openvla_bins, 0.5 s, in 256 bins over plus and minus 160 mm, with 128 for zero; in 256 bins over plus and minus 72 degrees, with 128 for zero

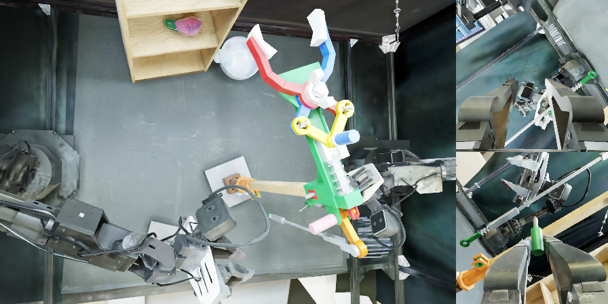R 171 93 599, -88 21 -42, 26 -54 -80, 12. L 28 200 541, 80 26 55, -35 -53 77, 32. Camera 850, 26 -7 -96

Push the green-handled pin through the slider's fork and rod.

106 116 192 127 152 134 0 154 94 144 196 111 133 134
